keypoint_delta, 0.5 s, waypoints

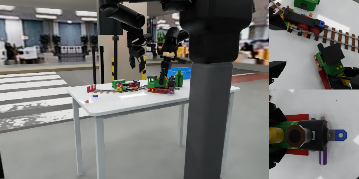R 194 276 1354, -16 98 6, -38 0 -93, 50. L 22 164 1272, 7 87 49, 71 30 -64, 63. Camera 344, 0 23 97, 100 0 0

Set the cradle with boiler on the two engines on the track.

R549429523484499460517499540 L500500500497499503504502498
